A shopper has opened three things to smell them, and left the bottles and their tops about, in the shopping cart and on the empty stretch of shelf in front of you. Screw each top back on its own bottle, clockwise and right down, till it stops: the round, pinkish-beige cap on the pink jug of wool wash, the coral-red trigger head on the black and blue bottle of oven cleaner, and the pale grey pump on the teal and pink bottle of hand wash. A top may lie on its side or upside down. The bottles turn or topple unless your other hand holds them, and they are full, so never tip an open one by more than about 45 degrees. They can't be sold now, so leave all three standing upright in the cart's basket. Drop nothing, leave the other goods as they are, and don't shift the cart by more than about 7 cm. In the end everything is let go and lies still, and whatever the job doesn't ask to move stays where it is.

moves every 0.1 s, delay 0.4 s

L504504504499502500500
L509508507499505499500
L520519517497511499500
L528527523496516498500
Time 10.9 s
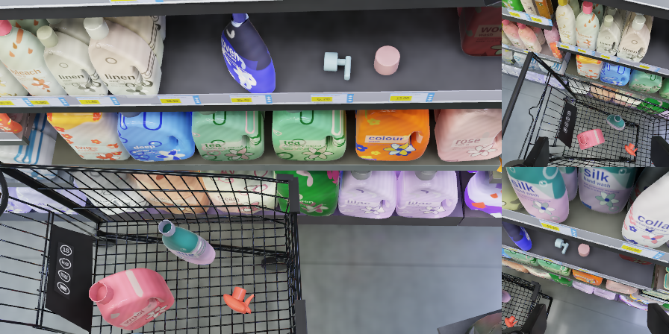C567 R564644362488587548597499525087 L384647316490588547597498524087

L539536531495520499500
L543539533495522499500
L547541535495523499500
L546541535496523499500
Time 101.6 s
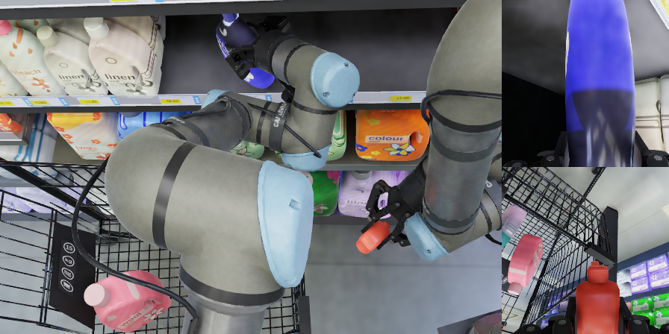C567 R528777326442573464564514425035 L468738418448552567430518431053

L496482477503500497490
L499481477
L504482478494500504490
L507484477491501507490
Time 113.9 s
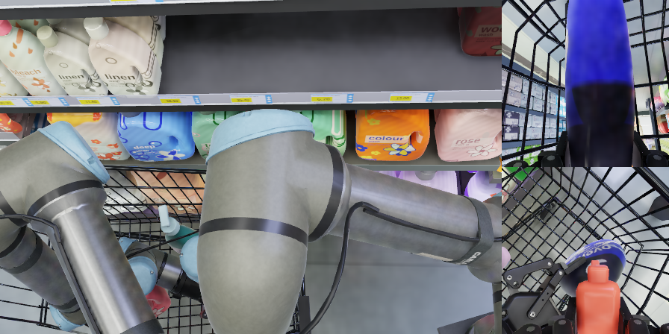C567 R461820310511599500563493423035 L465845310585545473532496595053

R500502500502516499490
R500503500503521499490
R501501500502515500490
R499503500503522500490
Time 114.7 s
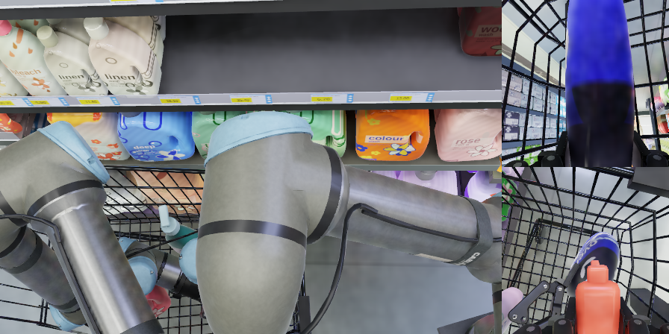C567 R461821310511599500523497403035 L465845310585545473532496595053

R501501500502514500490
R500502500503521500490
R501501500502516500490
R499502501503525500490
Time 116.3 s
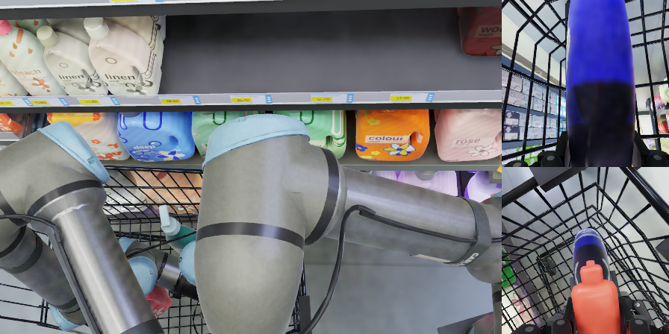C567 R461822310511599500464504407036 L465845310585545473532496595053

R500500500502511500490
R500501500502512500490
R500500500500500500490
R500500500500500500490
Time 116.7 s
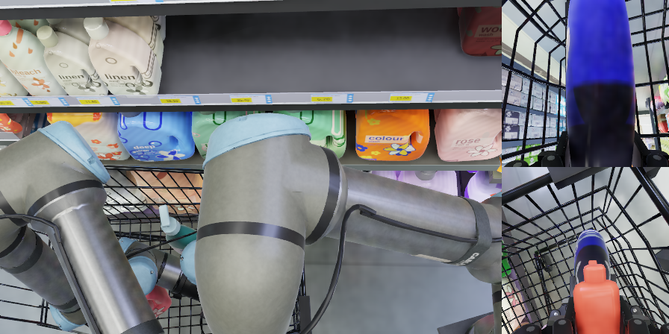C567 R461822310511599499461504408035 L465844310585545473532497595053

hold
R500500500501503500490
hold
R500500500500499500490
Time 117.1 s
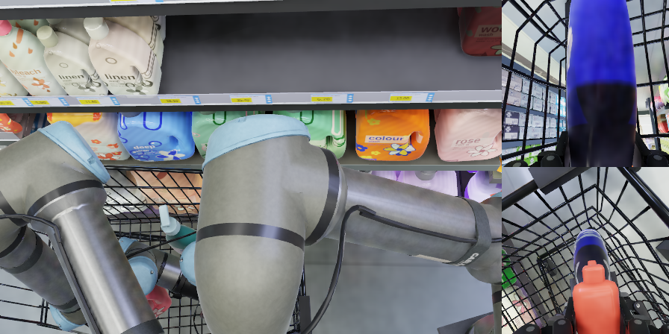C567 R461822310511599500458504410036 L465845310585545473532496595053

R500500500500498500490
hold
R500499500
hold
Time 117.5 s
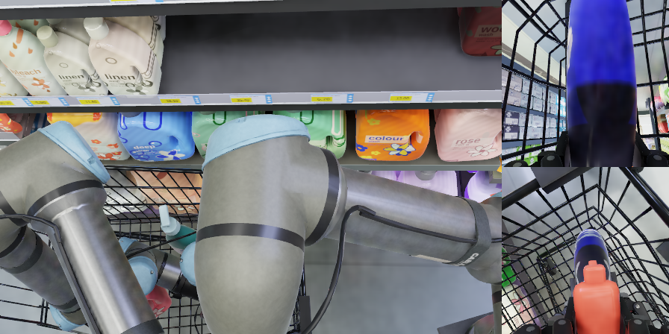C567 R461822310511599500456505411036 L465845310585545473532496595053

hold
hold
hold
R500498500
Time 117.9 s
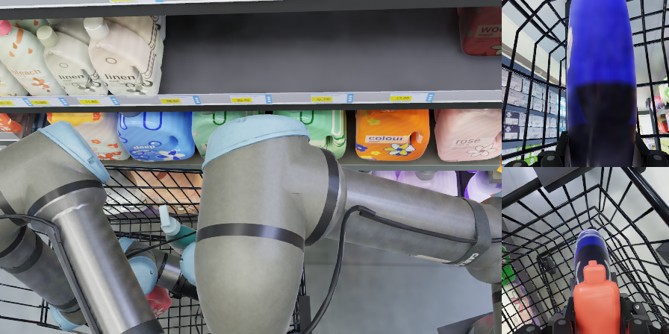C567 R461822310511599500456505410035 L465844310585545473532497595053

R500497500
R500497500
R499498500
R498498500
R498498500
R498498500
R498498500
R498498500
R498498500
R498498500500499501517 L499501500500500500527
R498498500500499501517 L499501500500500500527
R498498500500500500517 L499501500500500500527
R499499500500500500510 L500500500500500500522
L500500500500500500511
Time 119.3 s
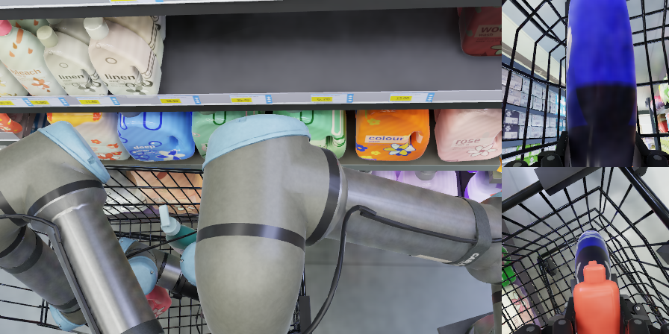C567 R461821310511599500457505410038 L465844310585545473532497595055

hold
hold
hold
hold
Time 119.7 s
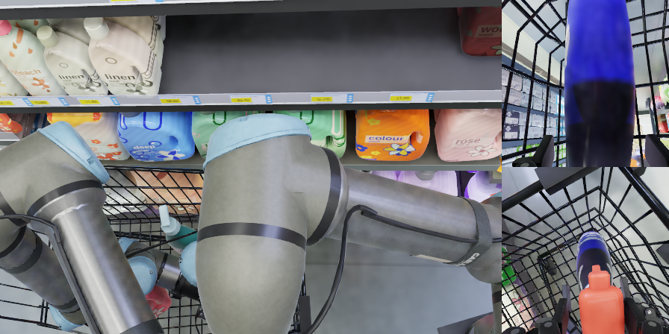C567 R461821310511599500457505410052 L465845310585545473532497595080

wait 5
R499497500 L497497501
R499494500 L494495502
R498485500 L486488505
R498479500 L481483506
R496467500 L473475508
R496460500 L470472509
R499454505500501503500 L464463514
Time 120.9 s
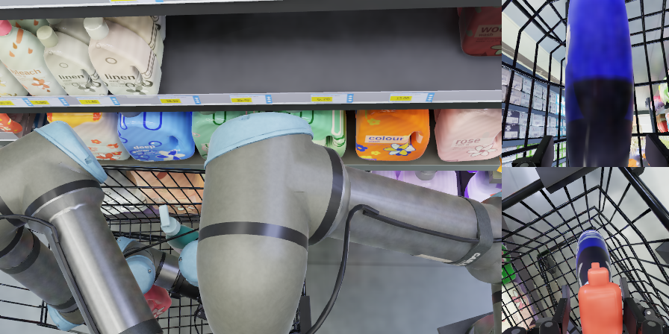C567 R461819310511599500457505410052 L463843311585545473532497595080

R504454510501501506500 L461456517500499501500
R513464520508499507500 L463449523502498503500
R518473526515496506500 L467448526503497504500
R520483528519494504500 L474451527505497504500
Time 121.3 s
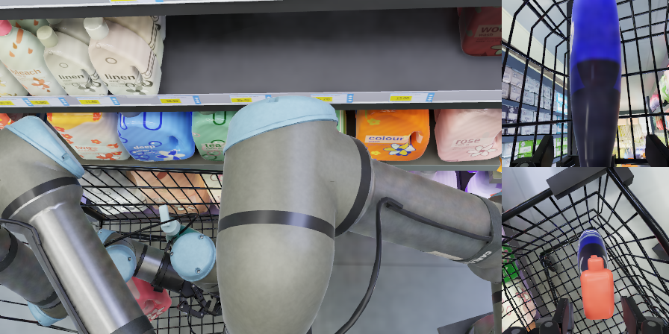C567 R459805310510599500457505410052 L452833314585545473532497595080

R518485526519493502500 L477455525505497503500
R513491518514495501500 L485468518504498502500
R509493512509497501500 L489479512502499502500
R504497505503499501500 L496492504
